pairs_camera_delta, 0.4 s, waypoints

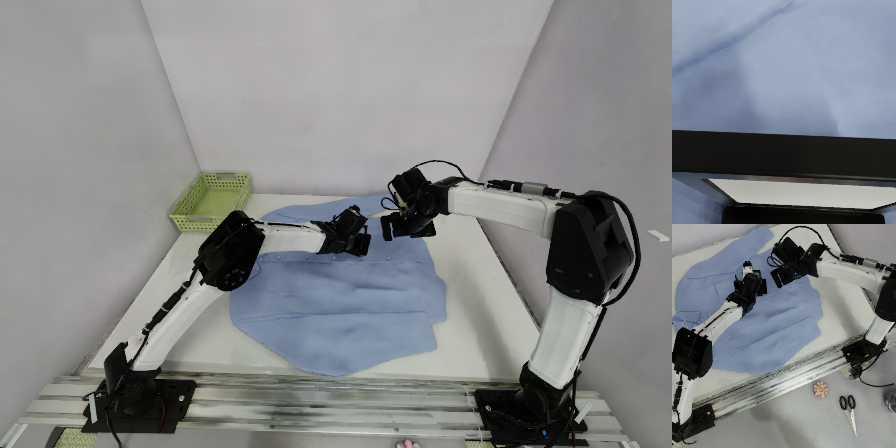R 188 28 775, -8 35 93, -99 9 -12, 93. L 51 50 902, 24 0 97, 94 23 -24, 93. Camera 652, 2 -75 -66

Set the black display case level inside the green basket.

R: position x=-1 y=-1 z=+0 rotation rx=-0.1 ry=-0.3 rz=+0.8 grip=+1 | L: position x=+4 y=+16 z=+6 rotation rx=+0.8 ry=+0.4 rz=+1.2 grip=+1
